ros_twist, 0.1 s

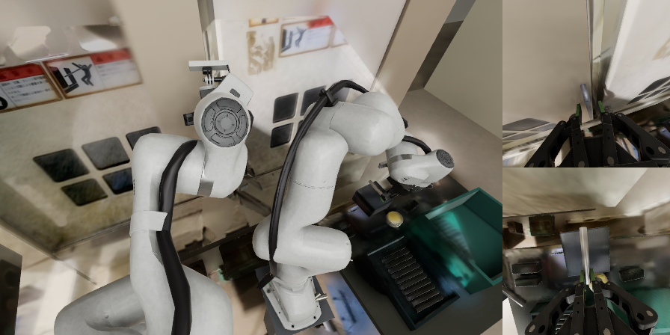R 167 -751 106, 22 4 -98, 14 -99 0, 15. L 333 -89 605, 81 -5 -59, -6 -100 -1, 40. Camera -223 -19 1049, 60 -20 -77, -31 -95 0

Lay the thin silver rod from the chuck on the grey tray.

right_twist: {linear: {x: 0.001, y: 0.000, z: -0.050}, angular: {x: 0.00, y: 0.00, z: 0.00}}
right_gripper: {position: 0.000}
left_twist: {linear: {x: -0.005, y: -0.004, z: -0.001}, angular: {x: 0.00, y: 0.03, z: 0.00}}
left_gripper: {position: 0.050}
